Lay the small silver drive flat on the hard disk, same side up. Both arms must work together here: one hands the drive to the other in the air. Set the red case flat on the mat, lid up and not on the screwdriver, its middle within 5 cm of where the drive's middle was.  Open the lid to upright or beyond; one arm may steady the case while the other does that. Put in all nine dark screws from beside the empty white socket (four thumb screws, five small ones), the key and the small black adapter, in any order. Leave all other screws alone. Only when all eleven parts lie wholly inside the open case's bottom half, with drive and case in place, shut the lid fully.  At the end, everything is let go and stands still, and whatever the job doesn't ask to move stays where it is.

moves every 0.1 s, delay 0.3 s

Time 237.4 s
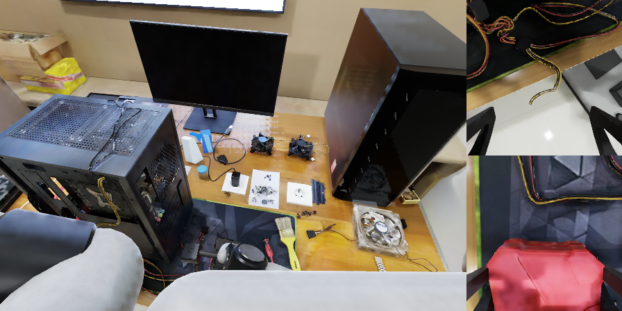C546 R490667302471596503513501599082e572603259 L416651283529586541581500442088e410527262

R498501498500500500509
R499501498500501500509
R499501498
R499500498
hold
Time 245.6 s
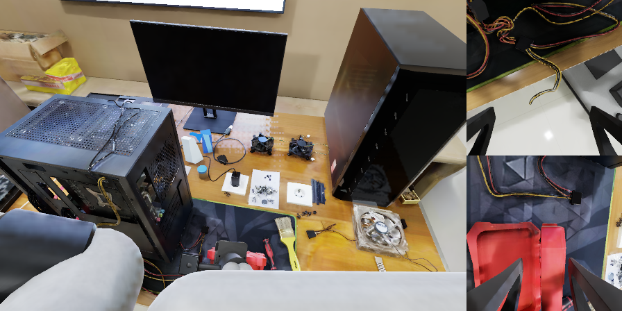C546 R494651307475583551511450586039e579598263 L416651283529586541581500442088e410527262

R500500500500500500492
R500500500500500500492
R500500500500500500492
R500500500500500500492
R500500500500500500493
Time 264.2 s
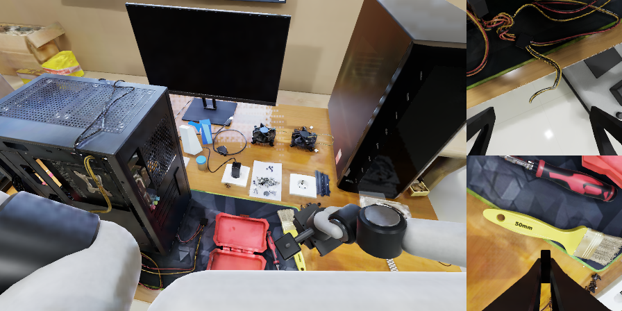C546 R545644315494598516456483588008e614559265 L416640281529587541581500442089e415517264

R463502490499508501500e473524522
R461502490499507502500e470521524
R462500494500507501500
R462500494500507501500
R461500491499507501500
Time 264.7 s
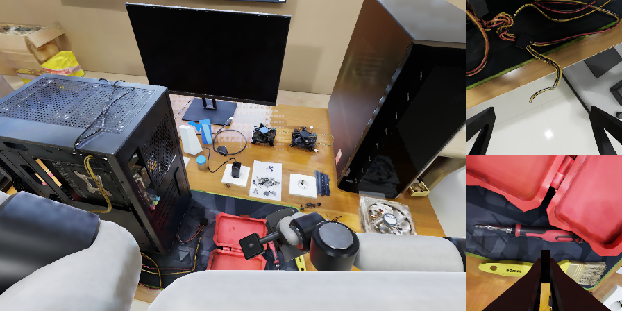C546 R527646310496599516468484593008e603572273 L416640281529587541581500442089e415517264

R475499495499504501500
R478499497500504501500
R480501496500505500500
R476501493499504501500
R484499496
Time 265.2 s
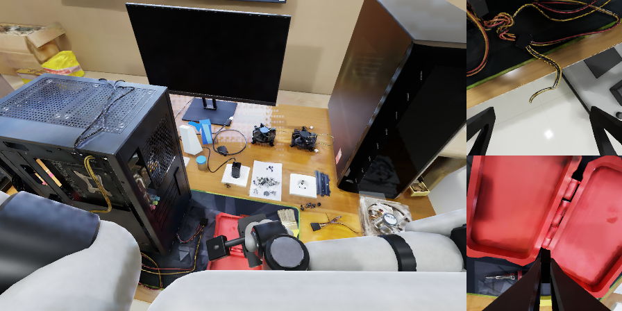C546 R513646308497599517479483596008e588579282 L416640281529587541581500442089e415517264

R490500498500502500500
R490502496499503500500
R488501495e487508501
R489500496499502501500
R492503494
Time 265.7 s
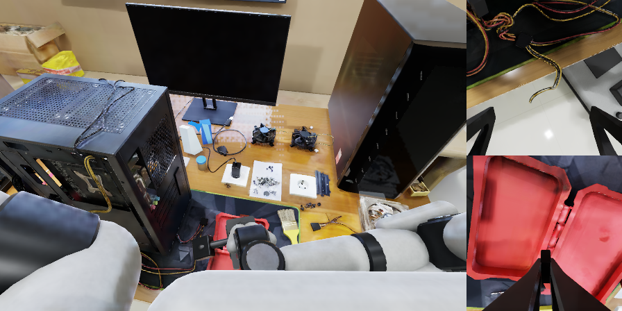C546 R506646307497598517483483597008e581582285 L416640281529587541581500442089e415517264

R493504493499502500500
R493503494499502500500
R493503493498502500500
R495502496
R497502497
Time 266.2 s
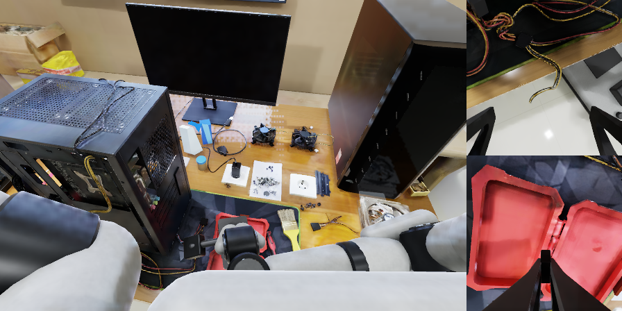C546 R502645307497598519486481597008e576586283 L416640281529587541581500442089e415517264

R500502498
R501502498
R501502498
R500502498
R500501498
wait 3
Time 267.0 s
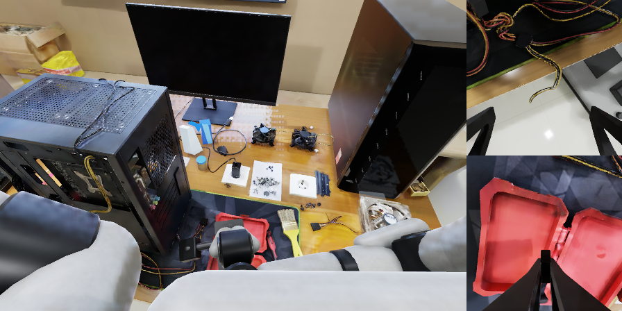C546 R500646305497598517487482598008e574588282 L416640281529587541581500442089e415517264

Re500492500
Re500482503
R500497502e499472508
R500495502 L498498498
R499494505
R499498502 L499502501
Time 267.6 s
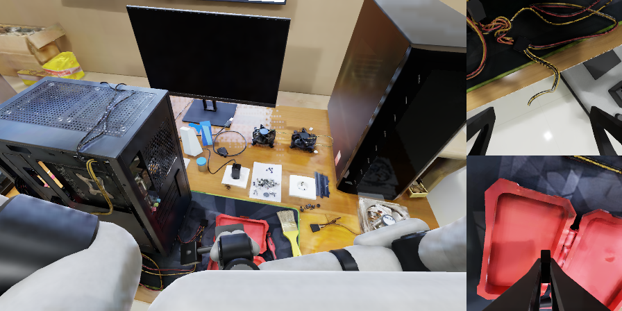C547 R497651301498599515488485598008e571589279 L414643279530586540581499441089e411520262

L499503501
L500503500
L500502499
hold
hold
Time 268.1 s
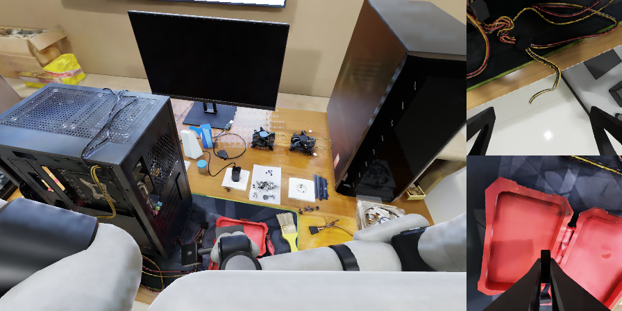C546 R501653305498599516487484598008e574589283 L418646281529586541582500442089e414522263

hold
hold
hold
hold
hold
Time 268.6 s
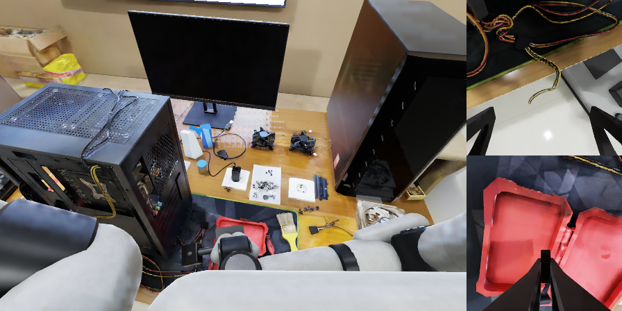C546 R501653305497599517487483598008e575589283 L418647281529586541582500442089e414523263

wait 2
R496504500505495503500
R491508501510490507500
R492512496510488508500
R495514493510488507500
R495514497510490506500
R495517497508492505500
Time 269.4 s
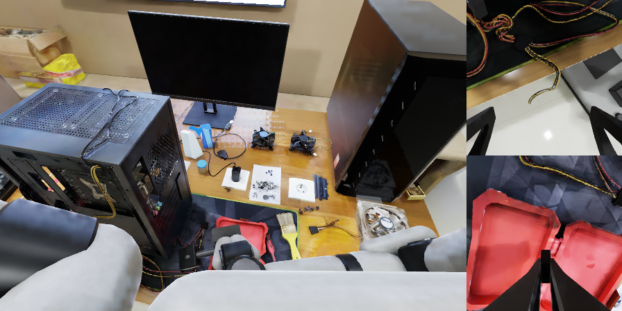C546 R497655306487595527477471593008e578592277 L418647281529586541582500442089e414523263

R498518497503496503500
R502518497
R502511498
R501505498500500499514
R500501498500499500509
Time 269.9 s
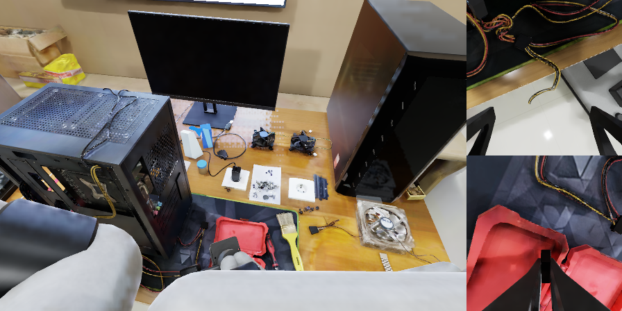C546 R494661306476590536470458586008e583596268 L418647281529586541582500442089e414523263

R502501498500500500505
hold
R501500498
hold
R502500496
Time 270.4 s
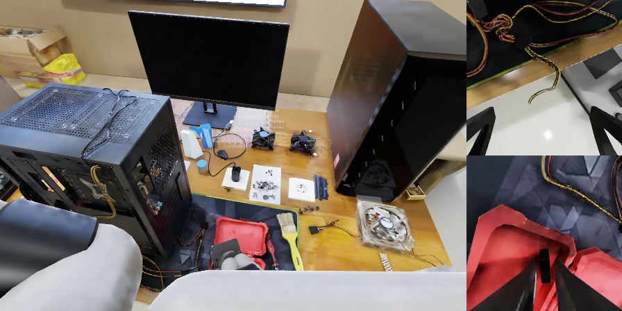C546 R495663306476590536470458586017e583597267 L418647281529586541582500442089e414523263

R503500492
R503499491
R503499491
R503500495
R504500495
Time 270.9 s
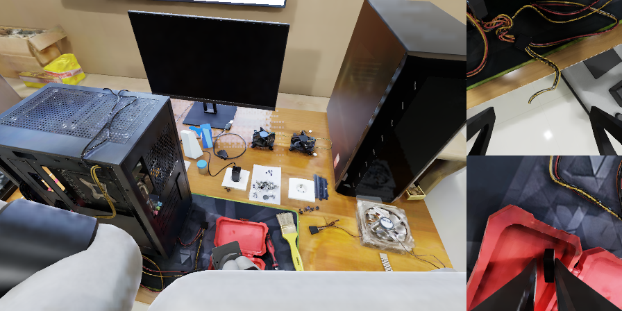C546 R495663303476591535470459586016e583597266 L418647281529586541582500442089e414523263

R504500493
R504500492
R503501495
R502500498
hold
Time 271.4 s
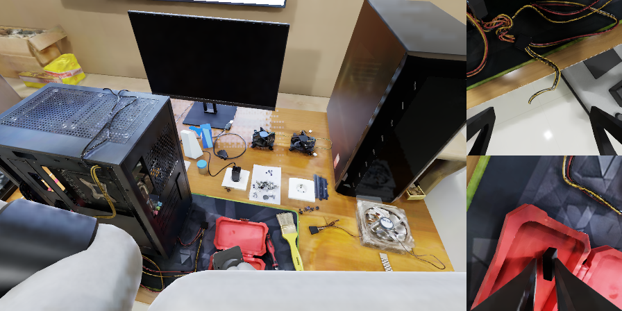C546 R496663301476590535470459586016e584597265 L418647281529586541582500442089e414523263

hold
hold
hold
hold
hold
R500487500496502497500
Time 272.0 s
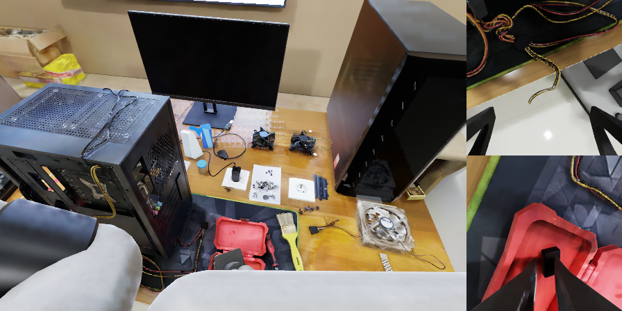C546 R497664300476591535470459586016e585597265 L418647281529586541582500442089e414523263

R500475500491504495500
R515463499488505494526
R533460499489506494526
R542473492489505493517
R541484492490504493500
R524493493493501495500
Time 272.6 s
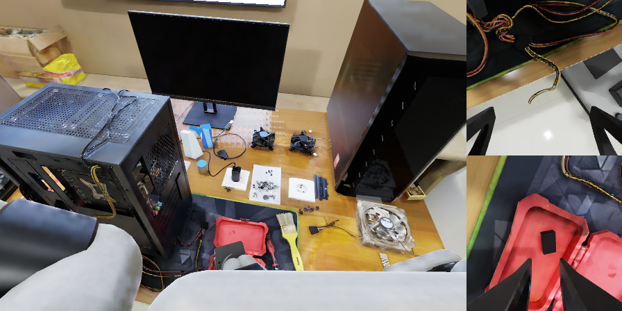C546 R502651298485596523474473593040e585591273 L418647281529586541582500442089e414523263

R524498493497495496500
R529501491498491497500e532484480
R539504487497489497500e540478473
R540507488497490497500
R539508488497489496500
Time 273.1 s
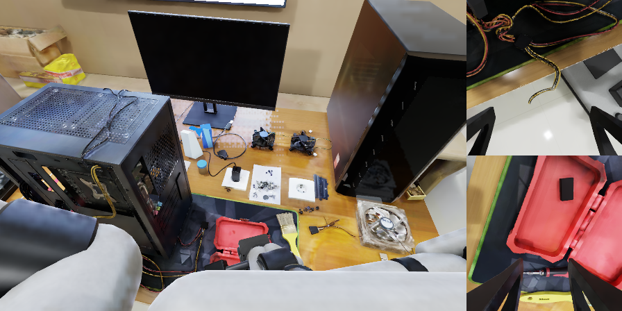C546 R516646295491598515469483594042e597579274 L418647281529586541582500442089e414523263

R538507490498489496500
R538505490498490497500
R539504492498490497500
R538505492498490497500e516456492
R538505492498489497500e511456494
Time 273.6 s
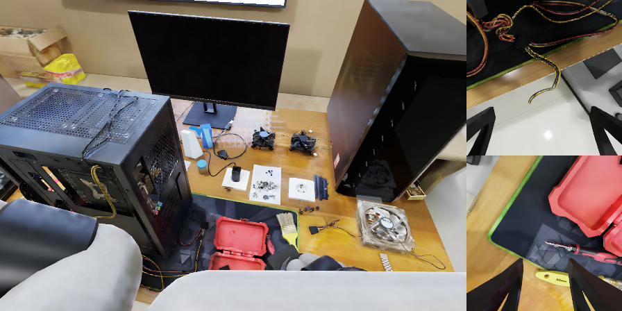C546 R534649289492599510451488587042e611565264 L418647281529586541582500442089e414523263

R539504493499489497500
R540504493499490497500
R539505490498490497500
R539506490498489496500
R539505491498489497500
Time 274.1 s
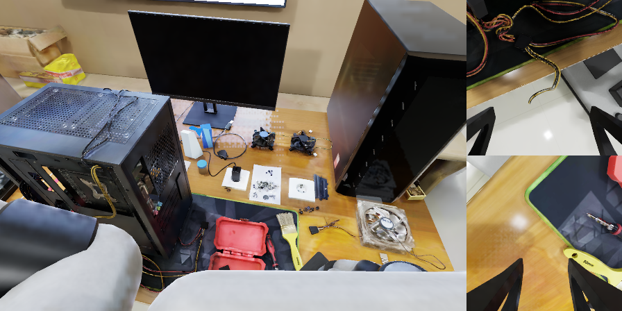C546 R549651285494600507437491577042e618548259 L418647281529586541582500442089e414523263

R538504491499489497500e499474493
R539504492499490497500e498476494
R537503495499489497500
R537503497500489497500
R538503493499489497500
